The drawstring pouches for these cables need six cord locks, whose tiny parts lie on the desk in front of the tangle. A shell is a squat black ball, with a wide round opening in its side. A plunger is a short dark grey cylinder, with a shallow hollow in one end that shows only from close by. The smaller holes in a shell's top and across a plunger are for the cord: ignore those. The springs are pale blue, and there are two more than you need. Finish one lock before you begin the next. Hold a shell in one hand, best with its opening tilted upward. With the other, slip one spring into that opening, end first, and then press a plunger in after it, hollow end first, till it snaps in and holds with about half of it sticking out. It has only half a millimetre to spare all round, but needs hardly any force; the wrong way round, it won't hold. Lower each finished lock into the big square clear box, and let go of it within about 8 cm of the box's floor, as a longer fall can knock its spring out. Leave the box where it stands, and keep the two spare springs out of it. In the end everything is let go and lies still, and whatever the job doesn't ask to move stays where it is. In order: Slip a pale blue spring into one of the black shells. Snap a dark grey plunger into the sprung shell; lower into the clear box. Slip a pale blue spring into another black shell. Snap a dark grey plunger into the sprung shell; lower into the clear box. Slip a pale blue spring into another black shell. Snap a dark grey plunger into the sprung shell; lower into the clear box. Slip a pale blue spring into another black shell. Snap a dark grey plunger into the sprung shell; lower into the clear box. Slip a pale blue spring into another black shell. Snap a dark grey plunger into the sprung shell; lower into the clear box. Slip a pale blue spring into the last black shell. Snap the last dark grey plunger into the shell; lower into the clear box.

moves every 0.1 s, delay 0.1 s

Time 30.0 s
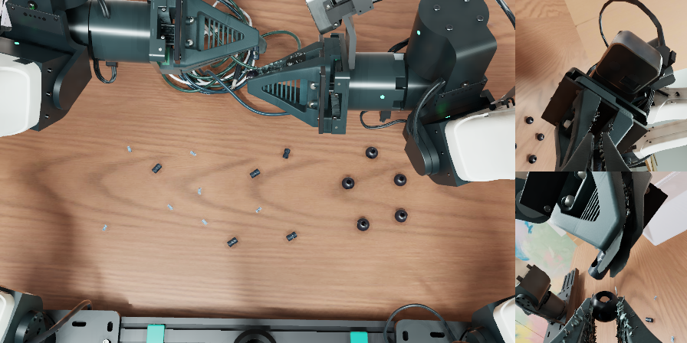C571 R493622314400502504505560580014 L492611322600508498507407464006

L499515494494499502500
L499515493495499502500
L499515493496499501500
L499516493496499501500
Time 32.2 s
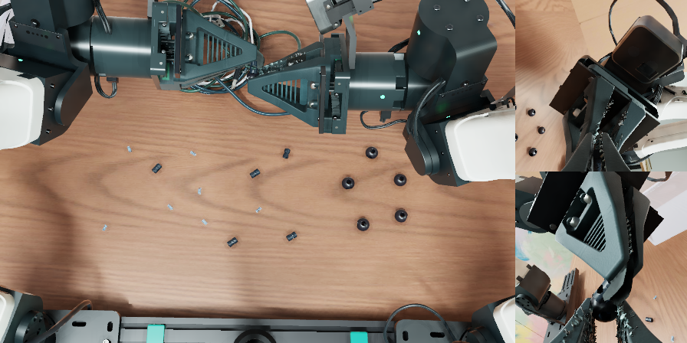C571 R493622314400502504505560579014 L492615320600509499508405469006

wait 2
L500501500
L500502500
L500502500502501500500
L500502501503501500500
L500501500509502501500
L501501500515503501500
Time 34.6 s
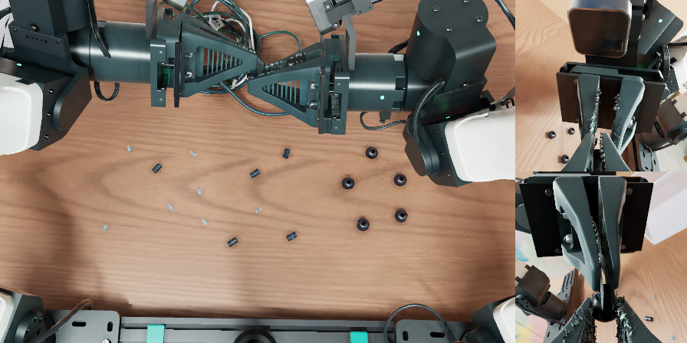C571 R493622314400503505506561579014 L492614317599511496504437423006

hold
hold
hold
hold
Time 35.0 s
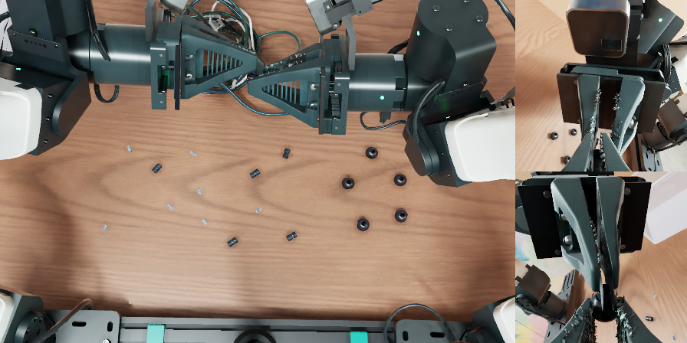C571 R493622314400503505505561579014 L492614317599511497505438422006

R500500500500500500517 L500500500
R500500500500500500517
R500500500500500500510
R500503500 L497497505
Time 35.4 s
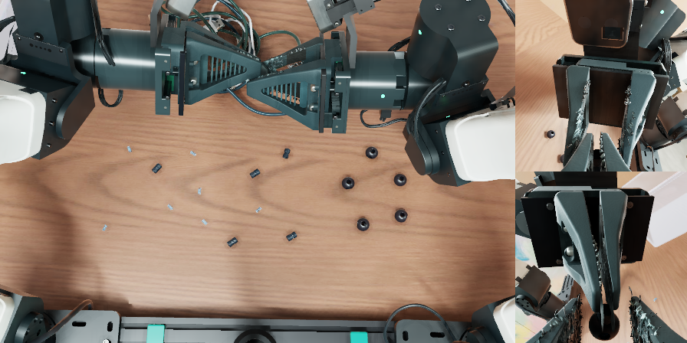C571 R493621314400502504505559580030 L493615316599511496504438422006

R501506498 L496495506
R501509497 L496494507
R506511496 L494491508
R510516496496502499500 L491488511
R519519502495505498500 L482484518504497499500
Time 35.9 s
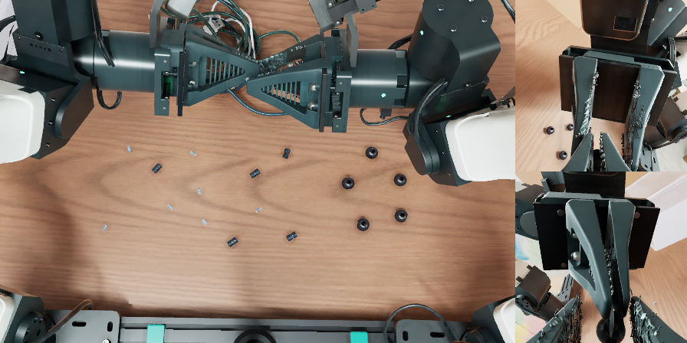C571 R493620314400500504504557582030 L492616316599512496505435424006

R526521508493508498500 L473481525506493499500
R527522508493511496500 L466483528507487501500
R524523504493511494500 L464482526508484504500
R521525498495512490505 L458482526508477510500
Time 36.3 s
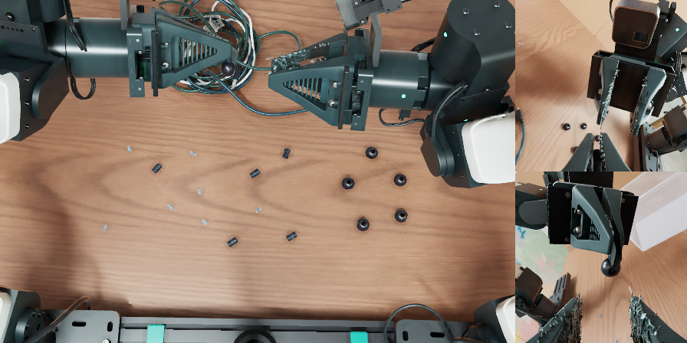C571 R499623316401502511510559580030 L484616322599515506514431429006

R520521497499513488505 L451482530509470516500
R520522495503513484500 L445482533510466523500
R520525494504513481500 L440484535509463528500
R520527492506511477500 L436485535508463533500
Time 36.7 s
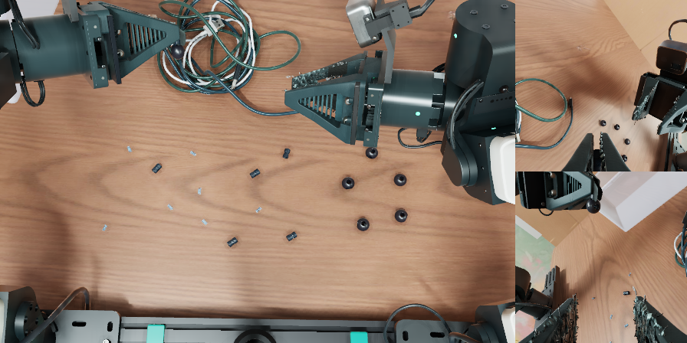C571 R504627313403515519524564573034 L471615326589532532545433441006

R521529492507509474500 L432486533506463535500
R521531491508505470500 L426487532502464537500
R521529492510501466500 L420487530499465538500
R522527490512495461500 L413487529495466538500
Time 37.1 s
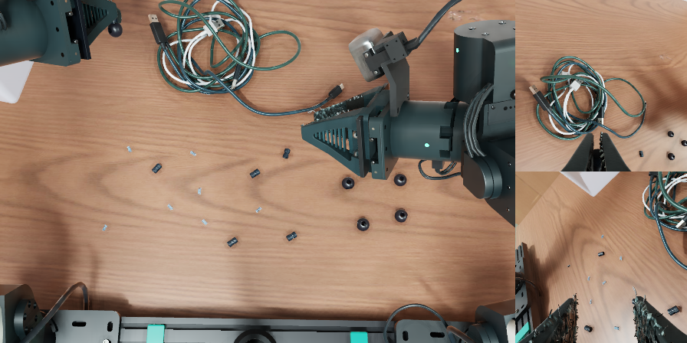C571 R510636306412541523545558568034 L455615332558559556581454465006

R525527488513490457500 L407489528491467537500
R528529486513484454500 L403493526486469531500
R530530487512480453500 L402494524483471526500
R531530487510477454500 L404495524482474518500
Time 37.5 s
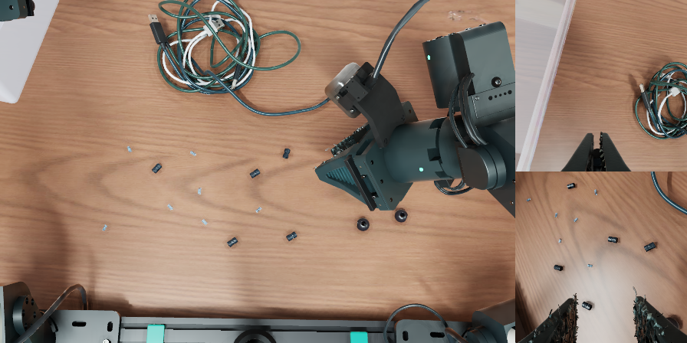C571 R516643298433573514555535576034 L431614340517582556598481499006

R533532487507475455500 L407496523482477511500
R533533487504475459500 L413501522482480504500
R532531489503476463500 L418506521483482500500
R529528491502478468500 L432515520485485498500
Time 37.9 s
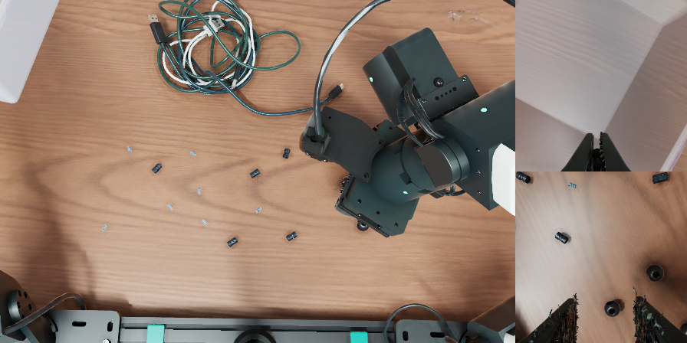C571 R523650292465594503542512590034 L404617349498594533596493528006

R526527491500480471500 L442521518486488497500
R522527493500484476500 L461530515488492497500
R520527494499487481500 L473536514491495498500
R518523495499491486500 L483544511492497497500
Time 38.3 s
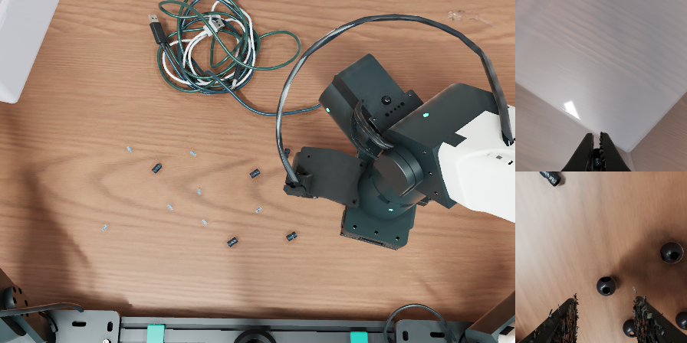C571 R528657289489599499525504597034 L389628356499599514592495540006

R516521495498494489500 L487548509492498497500
R515517492497497491500 L488546507493498497500
R515514490497498492500 L488542507495498498500
R514512490497499493500 L488531508498498500500
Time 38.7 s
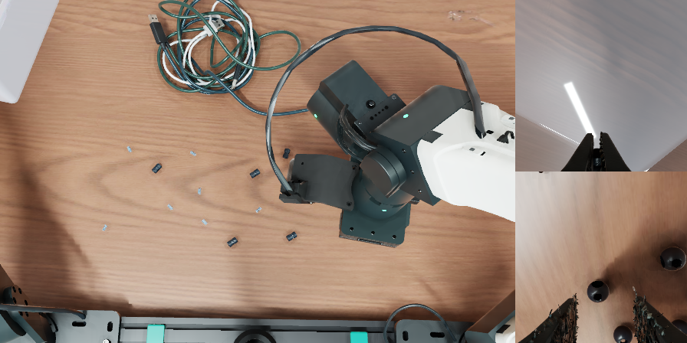C571 R528660290493600500520502598034 L387645357505600502591495541006

R514512490497499494500 L488523508499498501500
R513511490496499494500 L489514507
R513511490496499494500 L489510506500498501500
R511508492497499495500 L489504506
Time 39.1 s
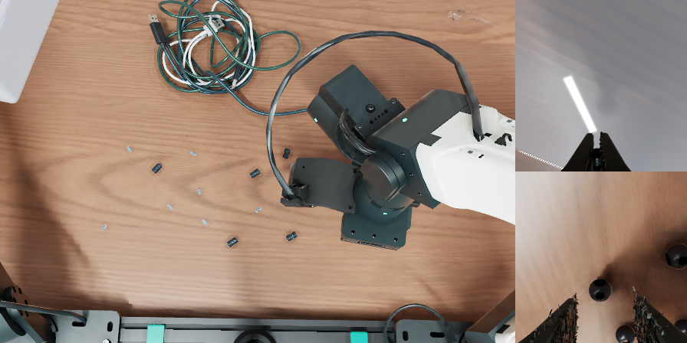C571 R529661289495600499519502598034 L387654358506600498591495541006

R508505495498499496500 L490501505
R505503497 L491499504
R502501498 L491498503
R501501499 L491498503
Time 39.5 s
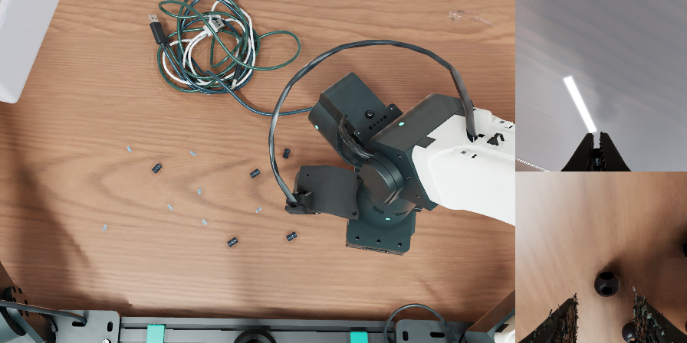C571 R531663288498600498518503598034 L387655359506600498591495541006

L491499503
L492500501
L494500499
L497500499
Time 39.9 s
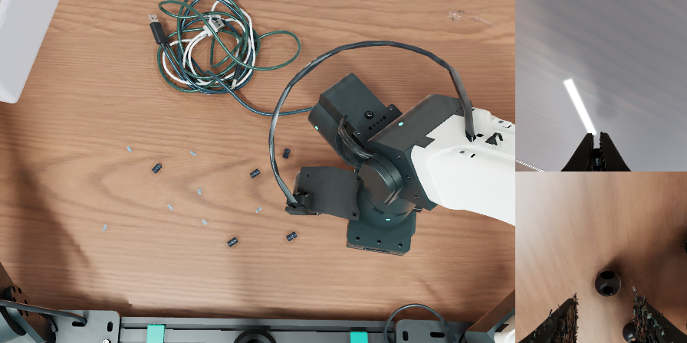C571 R531663288499600497518503598034 L385655360505600500591496542006

hold
hold
hold
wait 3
L500500500500500500523
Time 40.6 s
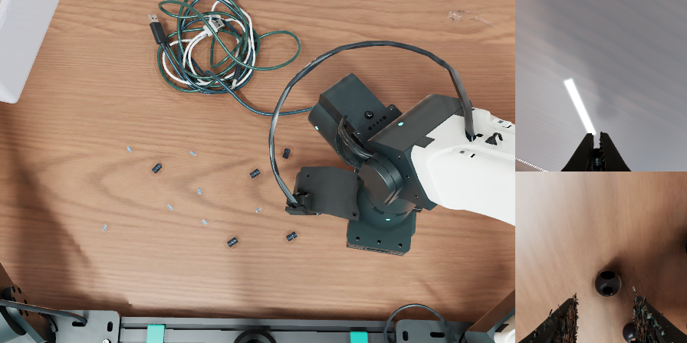C571 R531663288499600497518503598034 L384655360505600500590496542006

L500500500500500500523
L500500500500500500514
hold
hold
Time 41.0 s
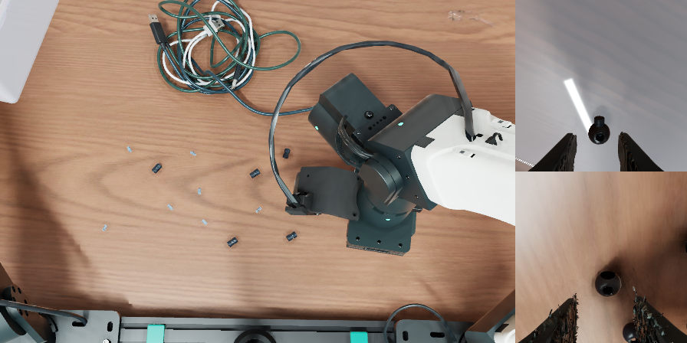C571 R531663288499600497518503598034 L384655360505600500590496542028

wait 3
L500495500501500500500
L501489499
L502473498504500502500
L502458498506500503500
L502436497510500505500
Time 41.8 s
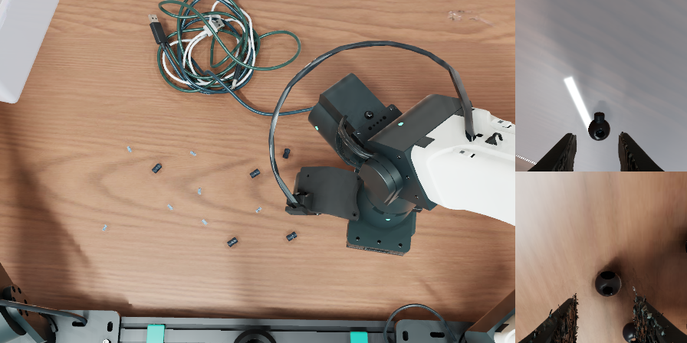C571 R531663288499600497518503598034 L385654359505600499590496543028

L503418495514500506500
L504415492516501507500
L507423487514501507500
L515438473510506505500
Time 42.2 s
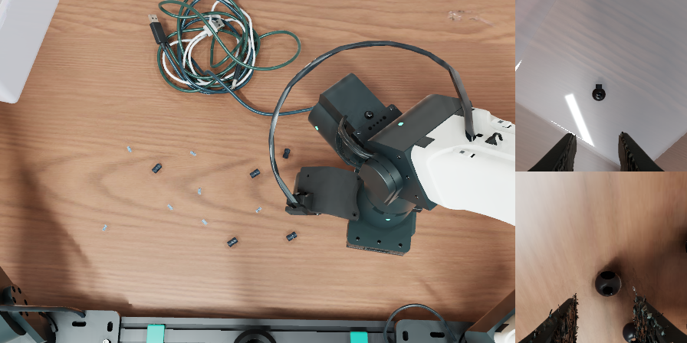C571 R531663288499600497518503598034 L385632359499599512591496542028

L522449461506511503500
L532458446502518501500
L538461438500524501500
L544473438499524499500
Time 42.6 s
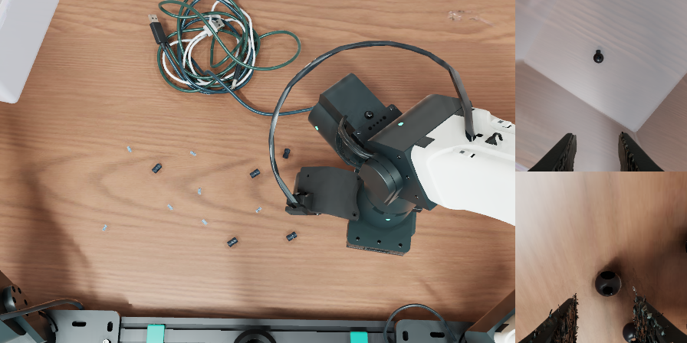C571 R531663288499600497518503598034 L391617346497599516594497534028

L549484444498523497500
L559503453497515494500
L569515460496508493500
L576526469496498492500
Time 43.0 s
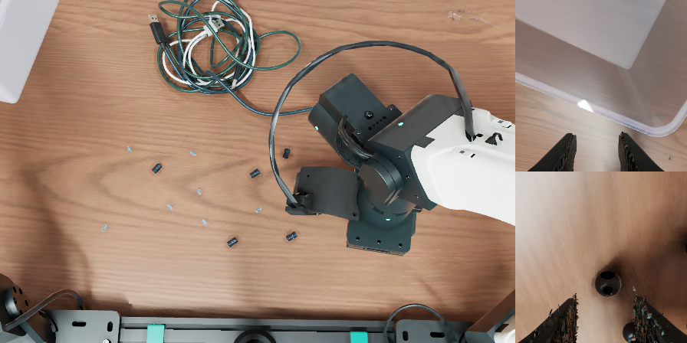C571 R531663288499600497518503598034 L405613326501599511598497517028

L576531477497488492500
L573537483497479493500
L570541485496473494500
L565545486496470496500
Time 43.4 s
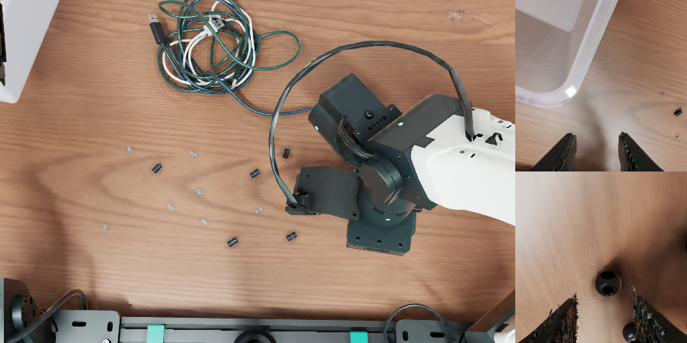C571 R531663288499600497518503598034 L428624320505600505597494522028

L560548485495469498500
L549550486495470499500
L539554487494473500500
L524553488494478501500
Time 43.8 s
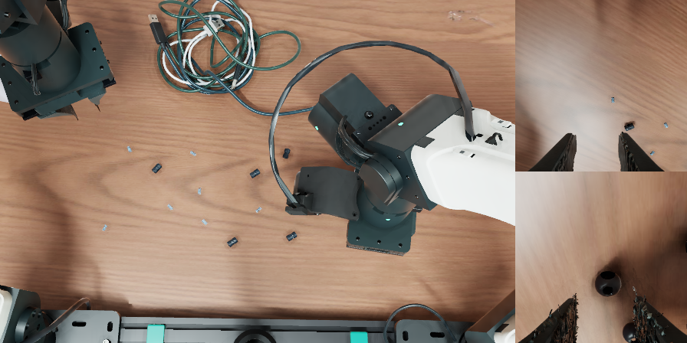C571 R531663288499600497518503598034 L448639319506600504589493544028

L514549488495483501500
L505540490496488501500
L500534490497493501500
L499524491498496501500
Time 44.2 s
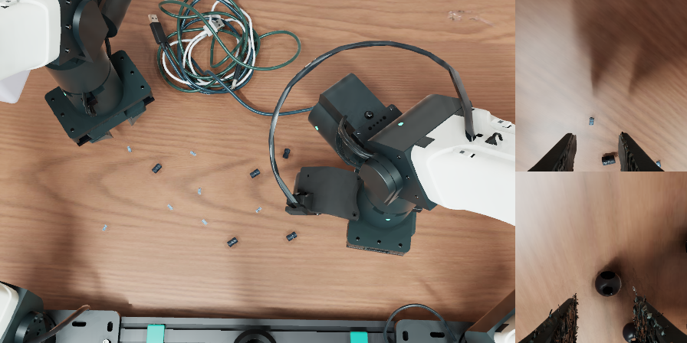C571 R531663288499600497518503598034 L453654319505600502581495559028

L498518490498499501500
L498511491
L498507491
L499506490
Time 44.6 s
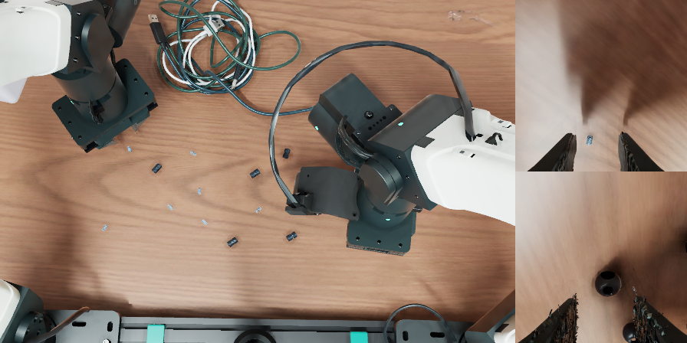C571 R531663288499600497518503598034 L453658318505600502579495561028

L499506491
L499505491
L499505491
L499504493
L500501496
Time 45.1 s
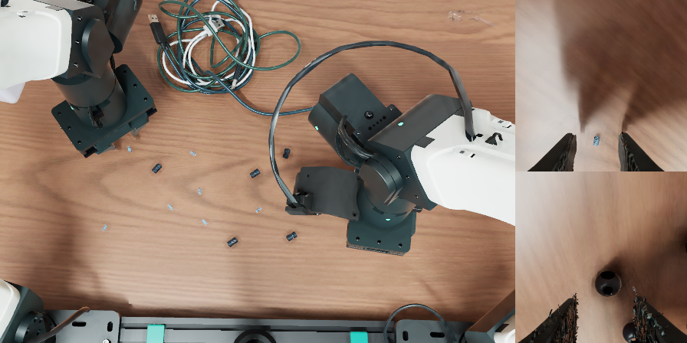C571 R531663288499600497518503598034 L452660317504600501579496561028

hold
hold
hold
hold
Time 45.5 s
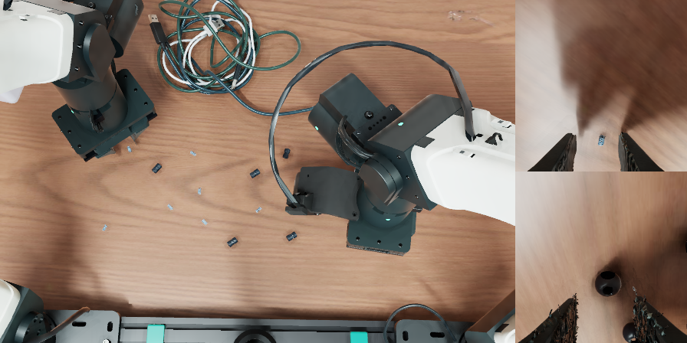C571 R531663288499600497518503598034 L452660316504600500580497560028

hold
hold
hold
hold
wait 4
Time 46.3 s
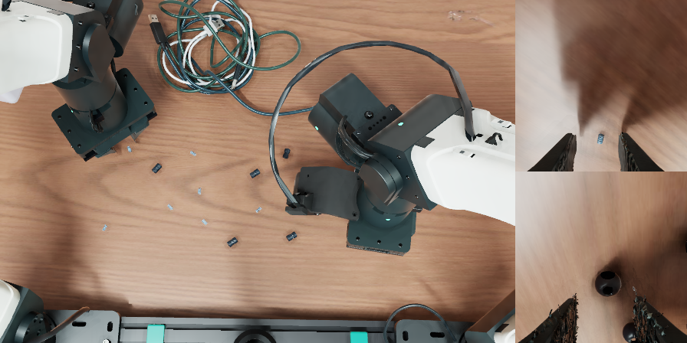C571 R531663288499600497518503598034 L452660316504600501580497560028

R500503500500502500500 L501502500500504500494
R499506501500503500500 L502503501500509500494
R500508501500504500500 L502504500499513500495
R500509501500505500500 L502505499499516501500
R501507499500504500500 L501505499499513501500
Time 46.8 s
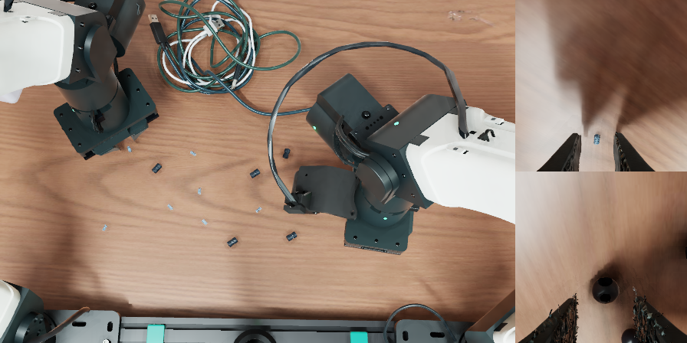C571 R531664289499600497519503598034 L453660316504600501583496555021

R503508498499504500500 L500507499498509501500
R502508498 L499510498498505501500
R503508498 L499511498498504500500
R503508497 L498512496497503501500
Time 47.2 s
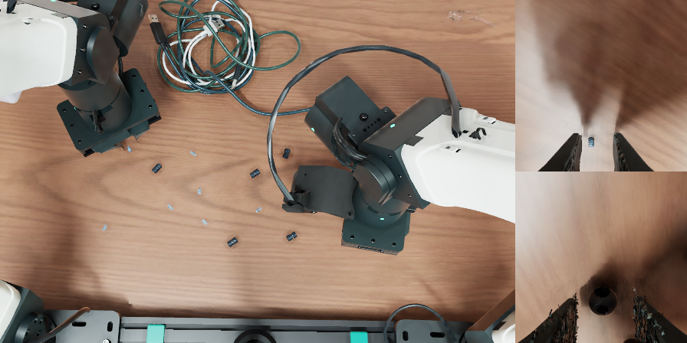C571 R531666289499600497521503598034 L453660317505600503587495549021

R503506498 L498511495496502501500
R502504498 L498510495496502501500
R502503498 L498508495496502501500
R502502498 L498508496496502501500
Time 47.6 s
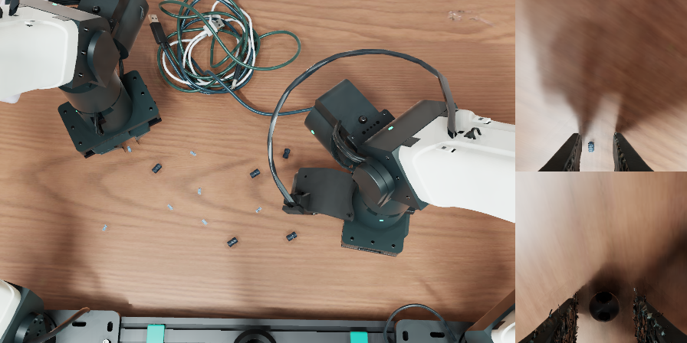C571 R531667288499600497521503598034 L453661317505600503587495549021

R502502498 L499508496496502501500
R502502498 L499508496496502501500
R501502499 L499505497497502500500
L500502499
hold
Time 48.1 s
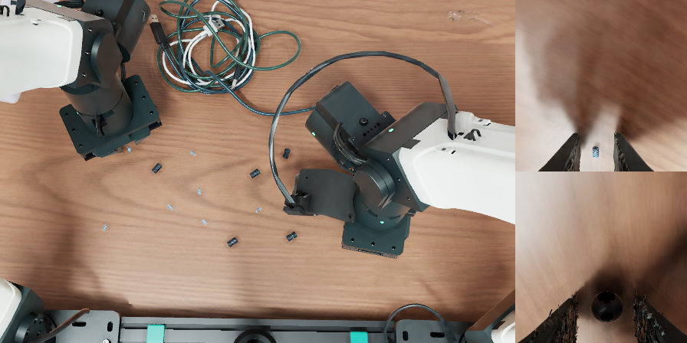C571 R531668288499600497522503597034 L453663316504600501588497547021

hold
R501501500500499500494 L500501499499501500494
R501501501500497499494 L500501500500502500494
R501501500500497499489 L500501500500501500490
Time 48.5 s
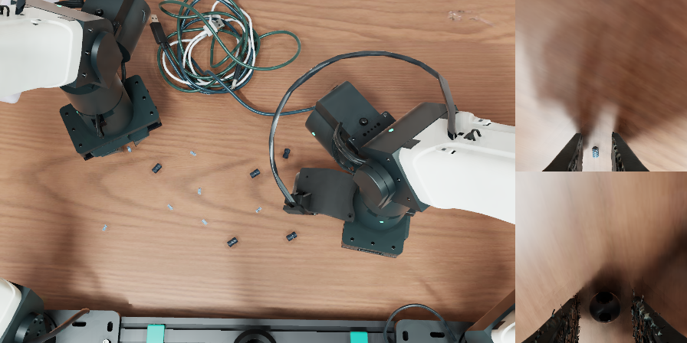C571 R531668288499600498523502597031 L453663316504600500589496546017

R501501499499497499489 L499501499500501501492
R501501498499497499489 L499501499500500501494
R501500499499498499489 L498501499500500501495
R501500499499498499491 L498500499
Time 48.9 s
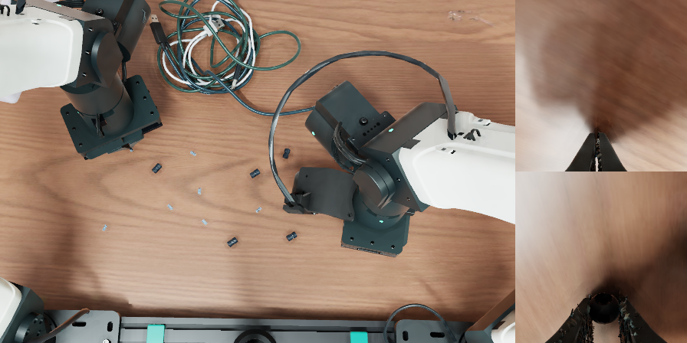C571 R531668289499600498522502597016 L453663317504600500589496545002

R501500499499498500493 L498500499
R499496500500499500495 L499496501
R498491502500500501495 L500491502501500500500
R492482508501505508504 L507479508505501493504
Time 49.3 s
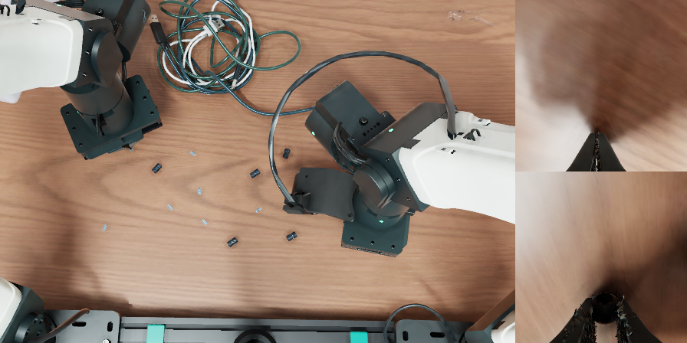C571 R531668289499600498522502598014 L453663316504600500589496545002

R486472515503511514500 L514468513510502486500
R476464525505518525500 L526454519519505475500
R470460529506523532500 L533447520524507467500
R467458530504526538500 L538448514526511463500
